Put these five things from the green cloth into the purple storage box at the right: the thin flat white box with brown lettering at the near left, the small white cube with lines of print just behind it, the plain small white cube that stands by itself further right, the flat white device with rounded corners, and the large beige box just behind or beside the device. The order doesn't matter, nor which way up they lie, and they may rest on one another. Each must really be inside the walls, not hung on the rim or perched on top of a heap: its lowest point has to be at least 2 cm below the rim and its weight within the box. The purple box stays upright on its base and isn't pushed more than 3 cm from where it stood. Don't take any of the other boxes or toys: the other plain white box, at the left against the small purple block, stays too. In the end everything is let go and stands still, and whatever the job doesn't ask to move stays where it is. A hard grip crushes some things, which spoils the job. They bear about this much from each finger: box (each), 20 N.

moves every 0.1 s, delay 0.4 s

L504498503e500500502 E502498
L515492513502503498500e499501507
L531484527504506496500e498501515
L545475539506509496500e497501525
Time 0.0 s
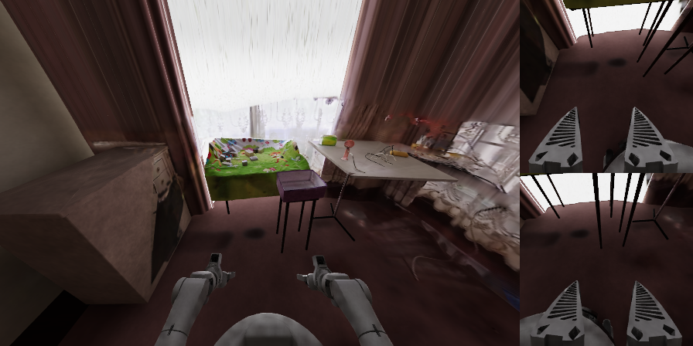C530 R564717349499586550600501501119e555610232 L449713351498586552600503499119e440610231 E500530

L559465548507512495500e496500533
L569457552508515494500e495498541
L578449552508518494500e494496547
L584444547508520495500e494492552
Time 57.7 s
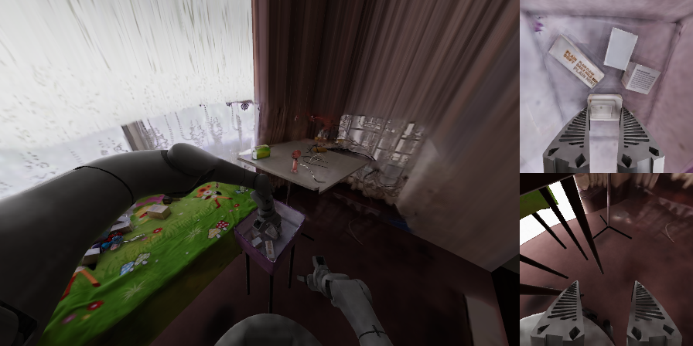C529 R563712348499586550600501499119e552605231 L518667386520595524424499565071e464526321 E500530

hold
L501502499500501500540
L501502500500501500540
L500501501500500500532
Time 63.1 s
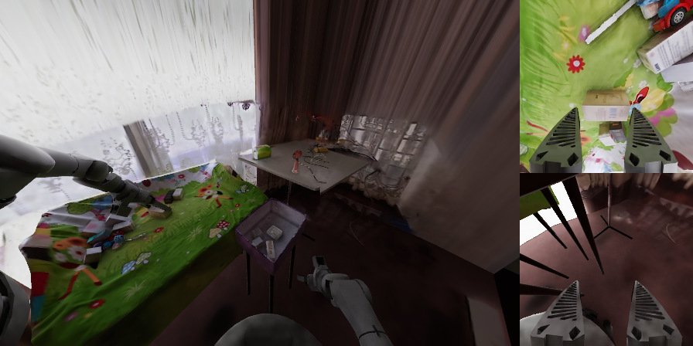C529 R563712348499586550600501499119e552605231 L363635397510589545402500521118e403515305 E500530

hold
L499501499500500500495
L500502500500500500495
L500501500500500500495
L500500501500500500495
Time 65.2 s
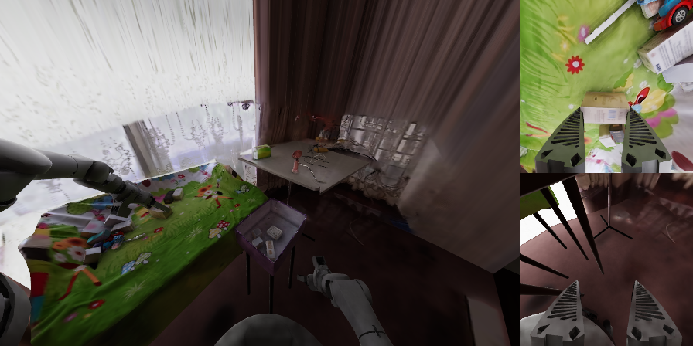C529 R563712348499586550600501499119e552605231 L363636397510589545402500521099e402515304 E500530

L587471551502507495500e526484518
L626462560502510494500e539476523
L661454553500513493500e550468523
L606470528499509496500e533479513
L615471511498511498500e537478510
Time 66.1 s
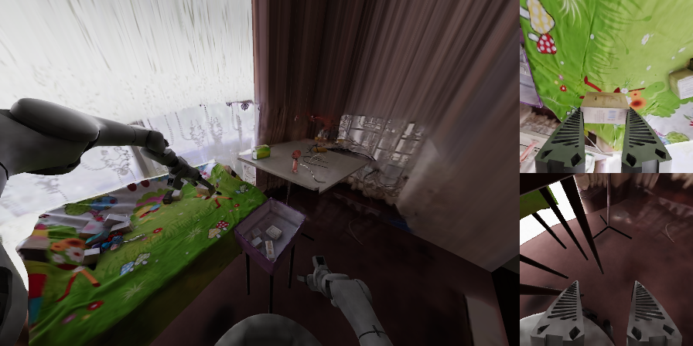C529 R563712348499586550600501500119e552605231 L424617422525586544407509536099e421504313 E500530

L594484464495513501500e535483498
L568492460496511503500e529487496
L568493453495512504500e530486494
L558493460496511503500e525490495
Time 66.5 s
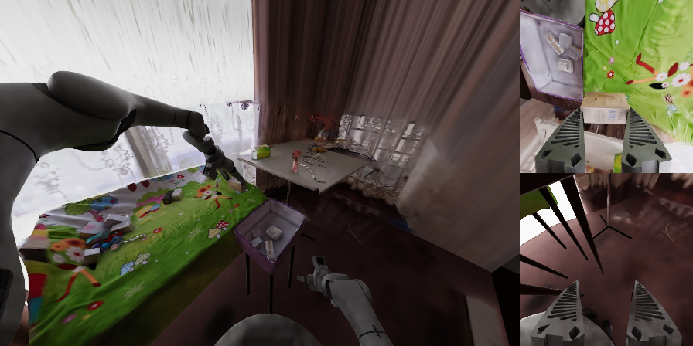C529 R563712348499586550600501499119e552605231 L467607419533588535414513549099e435496315 E500530

L520499482498504502500e511496498
L504501494
hold
L501500498
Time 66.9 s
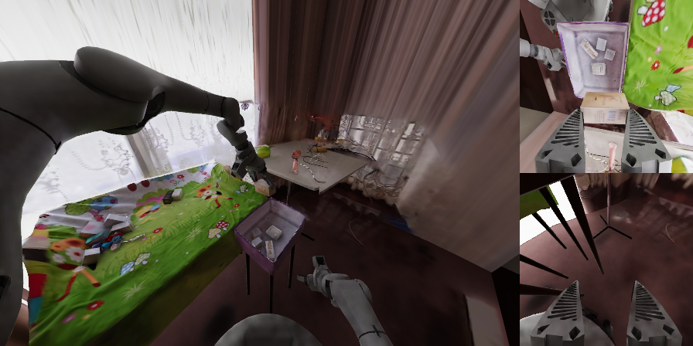C529 R563712348499586550600501499119e552605231 L508601400537591521426515565099e450489314 E500530

hold
hold
hold
hold
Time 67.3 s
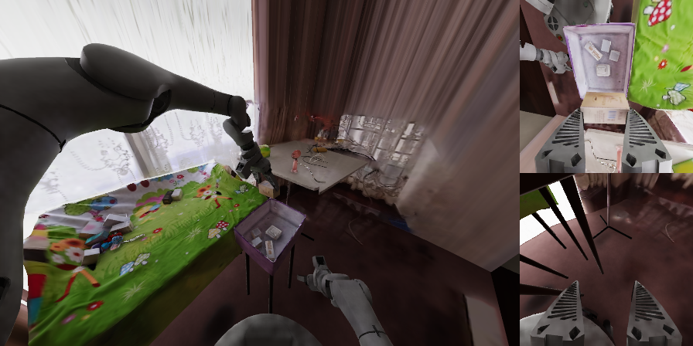C529 R563712348499586550600501499119e552605231 L511601397536591519427515567099e453490314 E500530

hold
L502515503502500501500e502507503
L511553511504501503500e509528512
L524595513507501504500e518556520
L534624504508500504500e522575520
L541627488507499502500e523581513
L540608477505498500500e521573505
L528571478503498499500e514549500
L514531487e506522499
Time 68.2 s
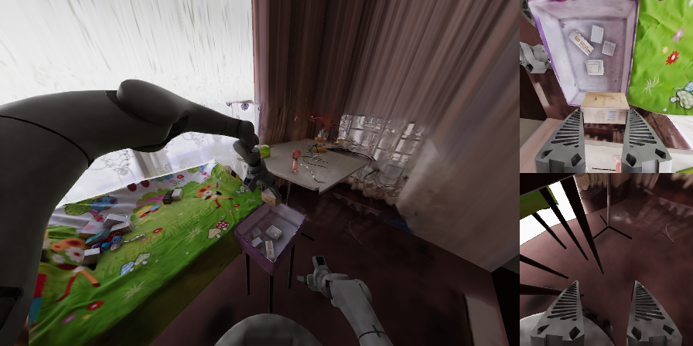C529 R563712348499586550600501499119e552605231 L514618403532591526426507567099e456498317 E500530

L504509496
L501502500
hold
hold
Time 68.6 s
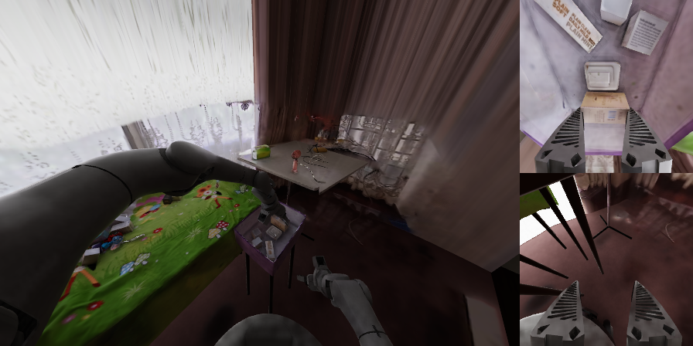C529 R563712348499586550600501499119e552605231 L528660397530589535424500566099e464525321 E500530

hold
L501500501500500500514
L501501501500500500513
L501501500500500500507
hold
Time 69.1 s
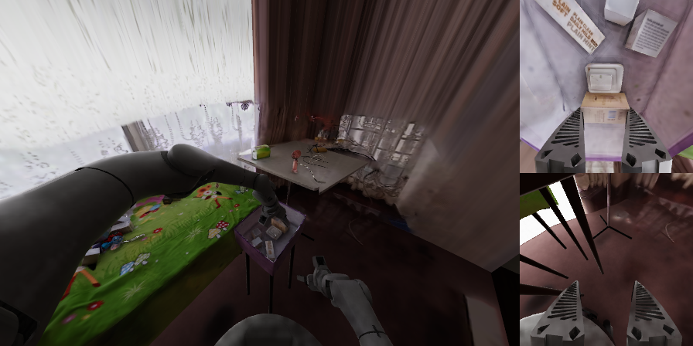C529 R563712348499586550600501499119e552605231 L528661397530589535424500565099e464526321 E500530

hold
hold
L499492500e496493501
L495471500e487476502
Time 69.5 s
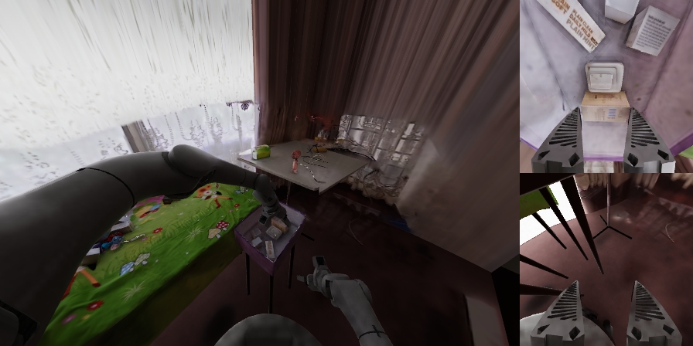C529 R563712348499586550600501499119e552605231 L529661397530589535424500565110e464525321 E500530

L492445498e476456502
L491428496e470445498
L491430493e471448494
L493450495e480463494
L496477499e491483496
L498493500
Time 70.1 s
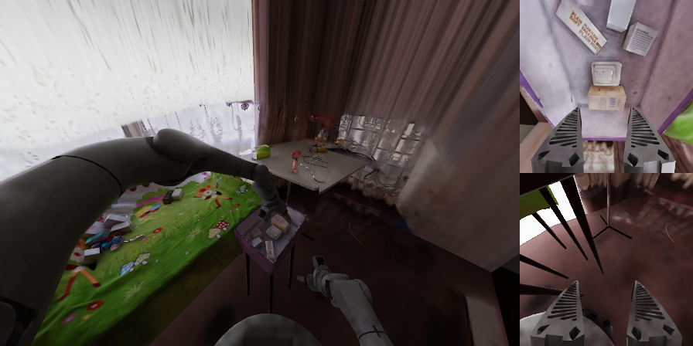C529 R563712348499586550600501499119e552605231 L528651395530589534425500566110e460518321 E500530

L499498499
L499499500
hold
hold
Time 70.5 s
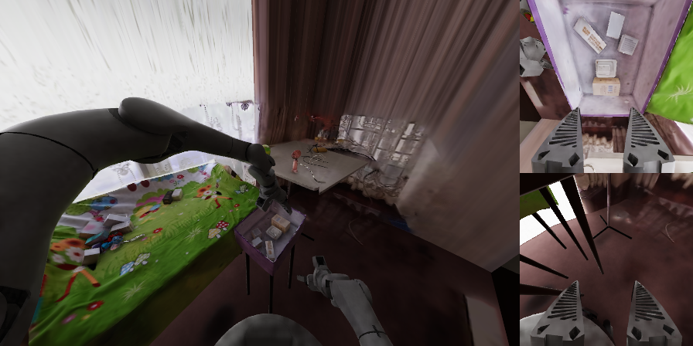C529 R563712348499586550600501499119e552605231 L526632393530589535425500566110e452504319 E500530

hold
hold
hold
hold
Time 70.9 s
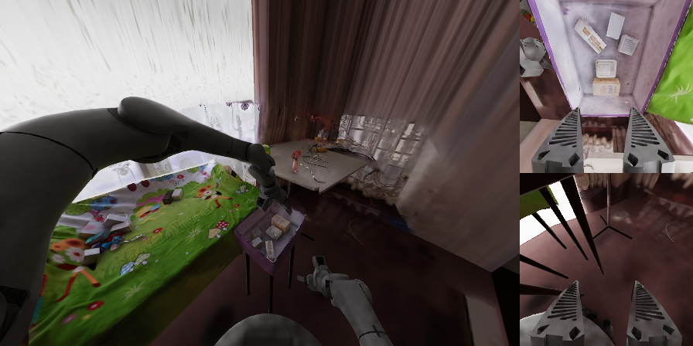C529 R563712348499586550600501499119e552605231 L526632393530589535425500566110e452504319 E500530

hold
hold
hold
hold
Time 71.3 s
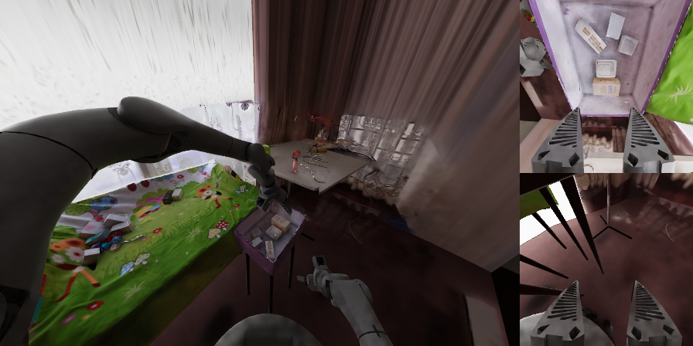C529 R563712348499586550600501499119e552605231 L526632393530589535424500565110e452503319 E500530

hold
hold
hold
hold
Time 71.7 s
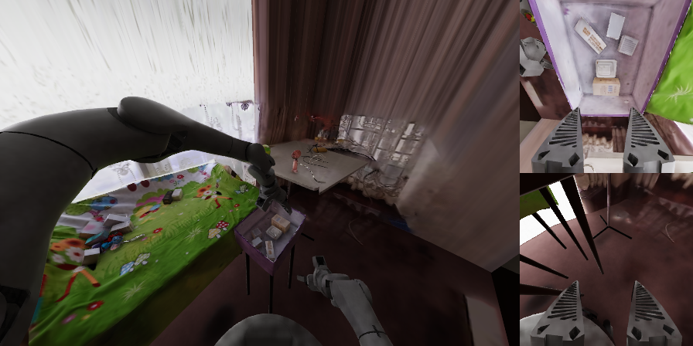C529 R563712348499586550600501499119e552605231 L526632393530589535424500565110e452503319 E500530

done
